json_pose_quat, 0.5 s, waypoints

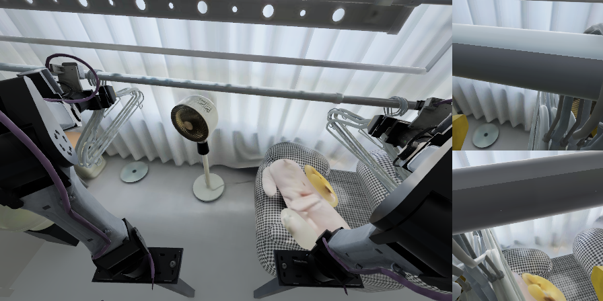R 321 -482 231, 90 -33 -27, -35 -93 -3, 94. L 454 460 238, 97 10 -22, 11 -99 3, 94. Camera -86 15 564, 66 0 -75, 2 -100 2
{"right": {"position": [0.321, -0.482, 0.231], "rotation": [0.095, 0.783, -0.153, 0.595], "gripper": 0.094}, "left": {"position": [0.454, 0.460, 0.238], "rotation": [0.023, -0.778, -0.049, -0.625], "gripper": 0.094}}

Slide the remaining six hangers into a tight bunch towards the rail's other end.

{"right": {"position": [0.323, -0.513, 0.240], "rotation": [0.045, 0.780, -0.070, 0.620], "gripper": 0.081}, "left": {"position": [0.471, 0.505, 0.237], "rotation": [-0.042, -0.781, 0.044, -0.621], "gripper": 0.081}}
